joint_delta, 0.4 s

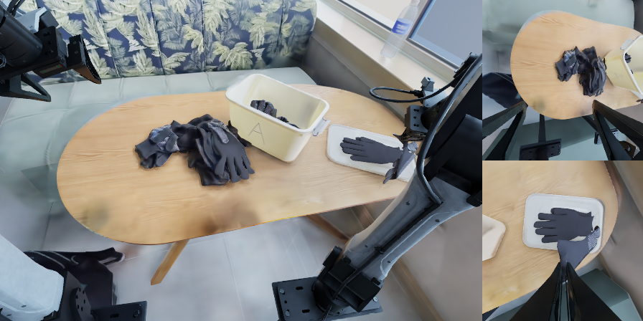R joints -49 101 88 -54 -13 -27, 299 -519 163, 41 -13 -90, -33 -94 -1, 9. L joints 9 94 107 -82 17 -3, 351 239 282, 39 -23 -89, 11 -95 29, 97. Camera -92 5 544, 66 -16 -74, -15 -99 8

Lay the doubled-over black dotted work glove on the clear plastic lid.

R502616623526499520495 L500500500500500500501
